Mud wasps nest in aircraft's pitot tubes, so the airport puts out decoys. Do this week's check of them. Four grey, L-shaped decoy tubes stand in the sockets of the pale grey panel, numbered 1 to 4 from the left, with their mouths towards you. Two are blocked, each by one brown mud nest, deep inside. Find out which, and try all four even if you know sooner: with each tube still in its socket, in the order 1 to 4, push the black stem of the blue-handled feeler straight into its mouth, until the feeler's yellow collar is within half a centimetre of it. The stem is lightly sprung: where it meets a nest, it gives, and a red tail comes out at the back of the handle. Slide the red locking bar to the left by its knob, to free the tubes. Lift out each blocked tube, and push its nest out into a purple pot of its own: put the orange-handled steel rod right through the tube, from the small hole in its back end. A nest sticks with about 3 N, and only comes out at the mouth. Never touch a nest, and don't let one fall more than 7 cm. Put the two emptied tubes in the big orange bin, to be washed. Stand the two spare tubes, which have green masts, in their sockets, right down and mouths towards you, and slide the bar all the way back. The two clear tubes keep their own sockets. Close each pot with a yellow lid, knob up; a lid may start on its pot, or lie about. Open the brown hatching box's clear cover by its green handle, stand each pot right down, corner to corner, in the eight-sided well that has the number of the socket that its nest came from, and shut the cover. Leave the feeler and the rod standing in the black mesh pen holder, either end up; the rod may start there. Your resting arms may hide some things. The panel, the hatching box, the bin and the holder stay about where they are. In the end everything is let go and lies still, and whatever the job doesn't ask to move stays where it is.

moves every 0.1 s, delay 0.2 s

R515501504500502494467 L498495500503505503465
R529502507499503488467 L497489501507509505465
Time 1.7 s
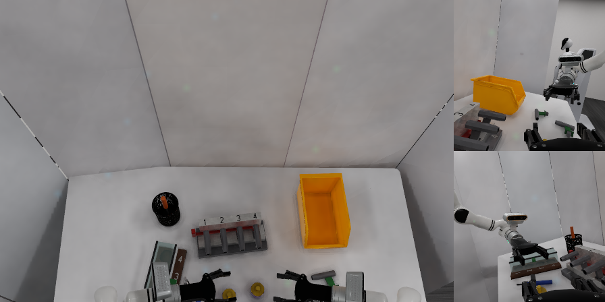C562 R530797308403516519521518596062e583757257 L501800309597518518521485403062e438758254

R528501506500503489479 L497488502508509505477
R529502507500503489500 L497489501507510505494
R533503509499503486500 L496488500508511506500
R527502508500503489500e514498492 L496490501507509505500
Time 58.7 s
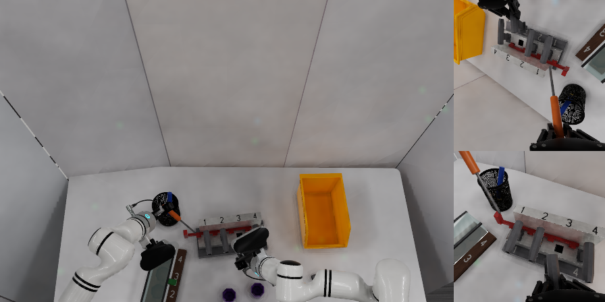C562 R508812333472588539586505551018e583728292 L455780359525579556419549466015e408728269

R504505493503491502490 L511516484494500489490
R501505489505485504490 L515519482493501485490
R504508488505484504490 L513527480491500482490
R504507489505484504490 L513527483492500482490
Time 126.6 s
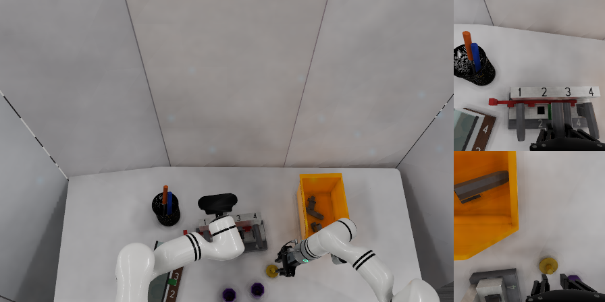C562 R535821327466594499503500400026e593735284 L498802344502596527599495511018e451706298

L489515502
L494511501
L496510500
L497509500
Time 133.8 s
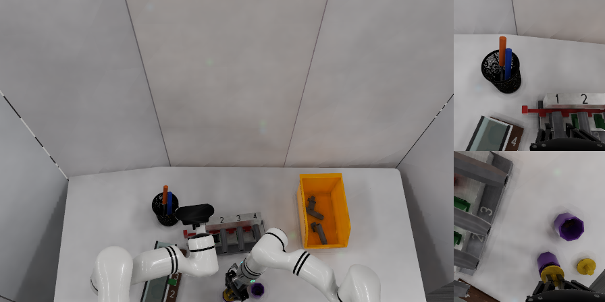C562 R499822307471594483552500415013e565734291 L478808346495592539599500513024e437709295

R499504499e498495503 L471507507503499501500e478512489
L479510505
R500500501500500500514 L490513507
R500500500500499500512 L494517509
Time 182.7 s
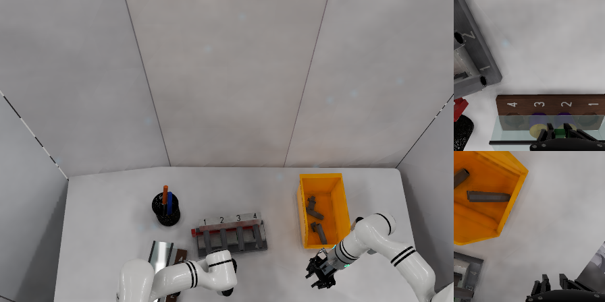C562 R557807313470594483548499412024e608722282 L454821316454588508482500402016e448725292

L502500500500501500516
L502500500500501500516
L501500500500500500511
hold
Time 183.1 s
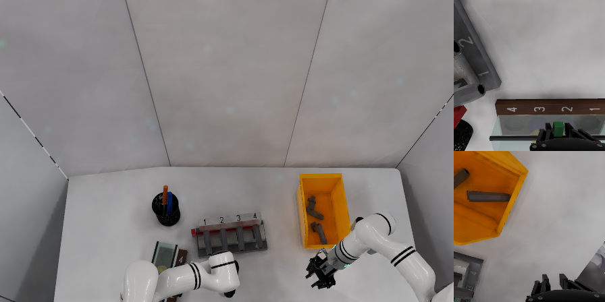C562 R557807313470594483548499412024e608722282 L456822316454588508481499402025e450726292

hold
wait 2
L501492499
L501484499
L501471501
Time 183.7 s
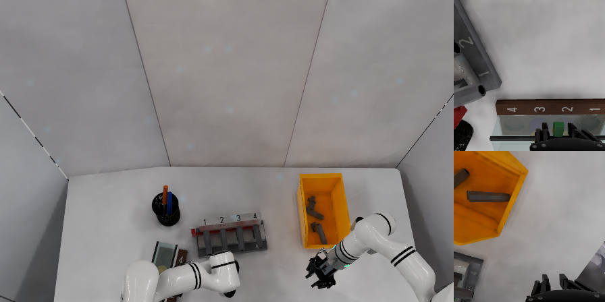C562 R557807313470594483548499412024e608722282 L456822316454588508481499402031e450725292

L502462501
L502459502
L502459501
L500475501
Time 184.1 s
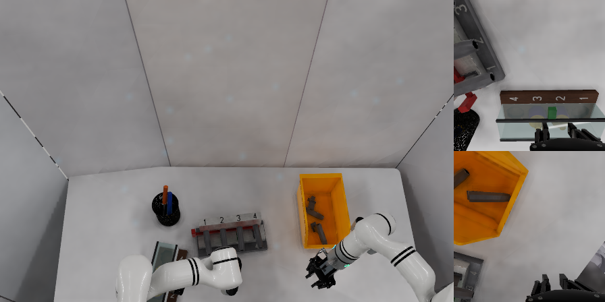C562 R557807313470594483548499412024e608722282 L457810315454588508481499402031e448720294

L499492502
hold
hold
hold
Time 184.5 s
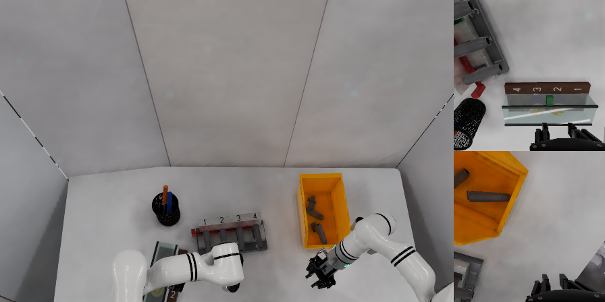C562 R557807313470594483548499412024e608722282 L458802315454588508481500402031e447715296

hold
hold
hold
hold
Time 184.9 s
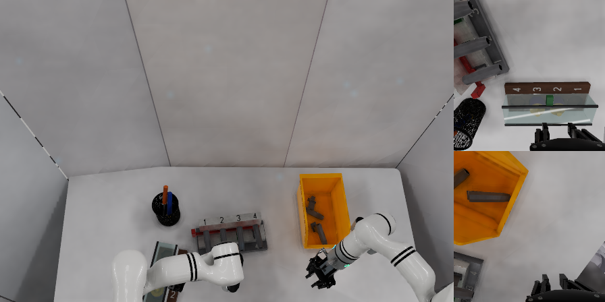C562 R557807313470594483548499412024e608722282 L458802315454588508481500402031e447715296

hold
hold
hold
hold
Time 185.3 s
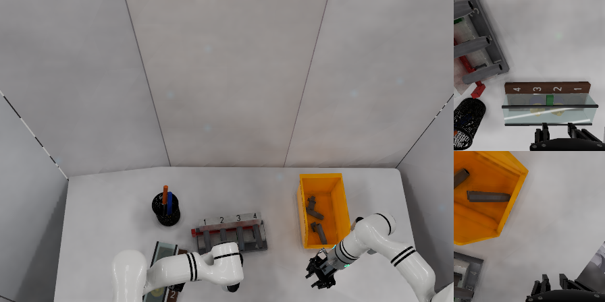C562 R557807313470594483548499412024e608722282 L457801316454588508481500402031e447715296

hold
hold
hold
hold
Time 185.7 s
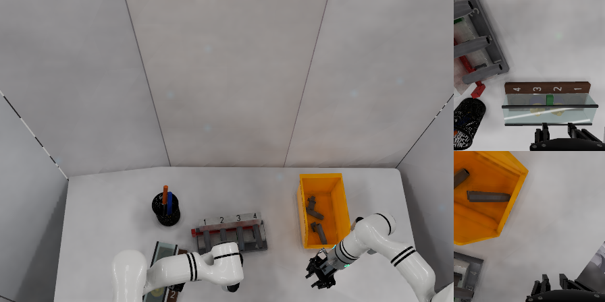C562 R557807313470594483548499412024e608722282 L457801316454588508481500402031e447715296

done
